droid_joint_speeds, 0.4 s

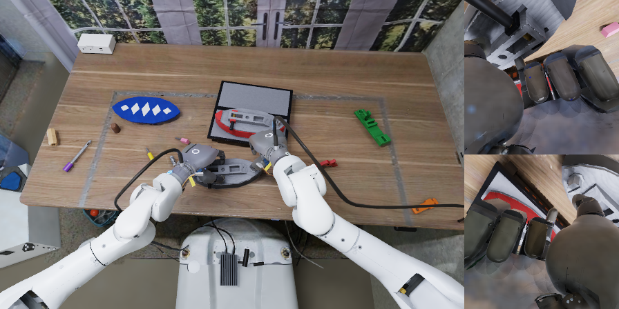R joints -46 -42 -46 -133 -66 -38 52, 462 -68 95, 1 1 -100, -99 13 -1, 28, tips -67 -145 227, -65 -182 227, -31 -144 132, -12 -150 120, 3 -158 114. L joints 55 49 42 -128 44 28 -18, 440 39 57, 0 -27 -96, 100 2 0, 37, tips -70 141 222, -69 189 223, -29 146 128, -12 151 120, 5 160 111. Camera 121 -9 855, 42 1 -91, 0 -100 -2

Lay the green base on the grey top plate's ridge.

[-0.02, -0.01, 0.02, -0.01, -0.02, -0.06, -0.01, 0.68, 0.000, 0.000, 0.000, 0.000, 0.000, 0.000, 0.000, 0.000, 0.000, 0.000, 0.000, 0.000, 0.000, 0.000, 0.000, 0.00, 0.02, -0.03, -0.07, -0.01, 0.03, -0.05, 0.56, -0.001, -0.002, 0.000, -0.001, 0.002, 0.000, 0.000, 0.000, 0.000, 0.000, 0.000, 0.000, 0.000, 0.000, 0.000]
